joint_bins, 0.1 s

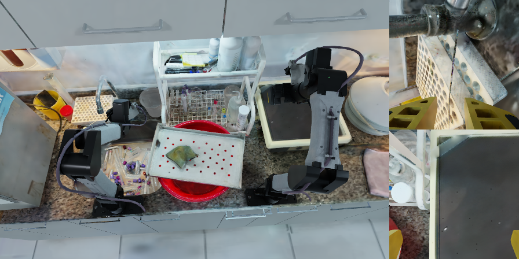R joints -12 77 98 -84 -7 -10, 274 -347 307, 47 3 -88, 1 -100 -3, 94. L joints -7 94 41 10 -32 62, 402 346 73, 69 44 -57, -47 -33 -82, 22. Camera -197 -5 967, 48 -1 -88, -6 -100 -2

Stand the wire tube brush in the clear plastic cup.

128 128 128 128 128 128 255 130 133 130 131 129 129 60
